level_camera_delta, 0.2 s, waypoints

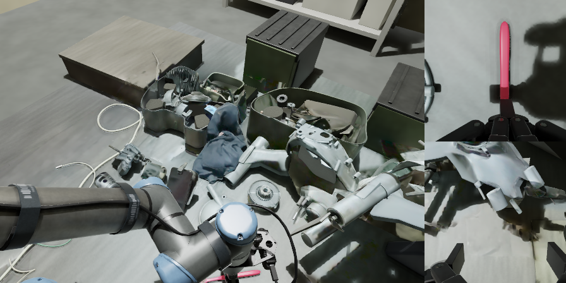R 455 410 -40, 27 88 38, 82 0 -57, 88. L 47 766 206, 0 100 0, 14 0 -99, 0. Camera 822, 1 76 65, 100 -1 0

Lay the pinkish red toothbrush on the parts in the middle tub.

L503506500500500500534
